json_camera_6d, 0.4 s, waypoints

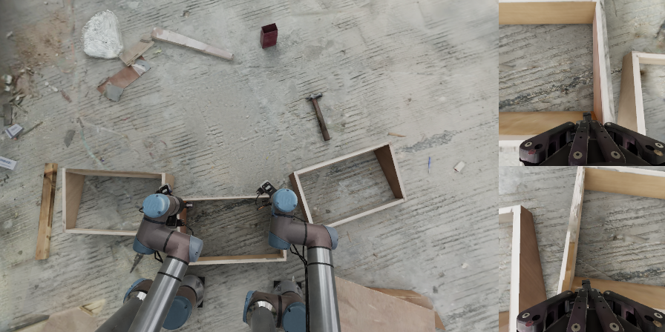R 118 168 974, 0 18 98, -99 15 -3, 0. L -307 186 974, 0 18 98, -100 2 0, 0. Camera 1120, 0 -18 -98
{"right": {"position": [0.118, 0.168, 0.974], "rotation": [0.149, 0.972, -0.180, -0.989, 0.146, -0.027], "gripper": 0.000}, "left": {"position": [-0.307, 0.186, 0.974], "rotation": [0.024, 0.983, -0.184, -1.000, 0.024, -0.002], "gripper": 0.000}}

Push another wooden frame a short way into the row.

{"right": {"position": [0.140, 0.154, 0.978], "rotation": [0.095, 0.978, -0.184, -0.995, 0.094, -0.017], "gripper": 0.000}, "left": {"position": [-0.314, 0.163, 0.980], "rotation": [0.043, 0.982, -0.185, -0.999, 0.043, 0.001], "gripper": 0.000}}
